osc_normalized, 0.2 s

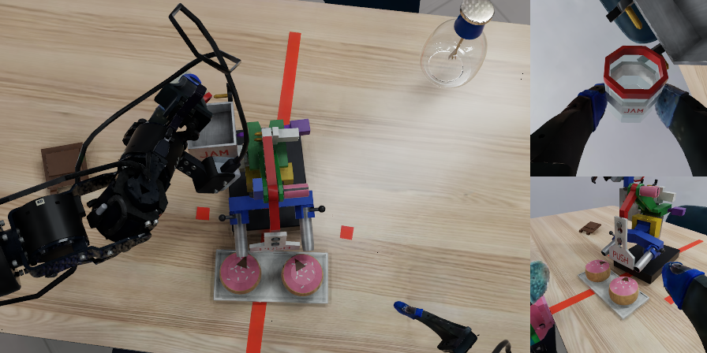R 128 -142 159, 59 81 3, 81 -59 -1, 90. L 387 115 220, 90 -8 -44, -33 55 -77, 38. Camera 60 -25 895, 32 4 -95, 12 -99 0

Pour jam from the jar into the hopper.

[0.000, 0.000, 0.000, 0.000, 0.000, 0.000, -0.99, -0.002, -0.014, 0.004, 0.052, -0.033, -0.039, 0.47]
